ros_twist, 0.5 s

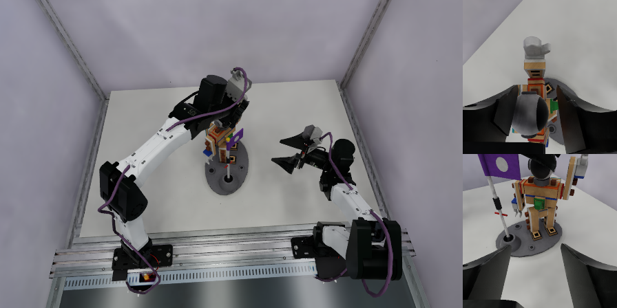R 277 -174 204, 49 87 0, 87 -49 0, 76. L 404 -28 269, 65 -55 -52, -71 -68 -17, 57. Camera -179 4 974, 50 -2 -86, -6 -100 -1

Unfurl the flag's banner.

right_twist: {linear: {x: 0.000, y: 0.000, z: 0.000}, angular: {x: 0.00, y: 0.00, z: 0.00}}
right_gripper: {position: 0.076}
left_twist: {linear: {x: 0.027, y: -0.023, z: -0.020}, angular: {x: 0.00, y: 0.01, z: 0.01}}
left_gripper: {position: 0.058}
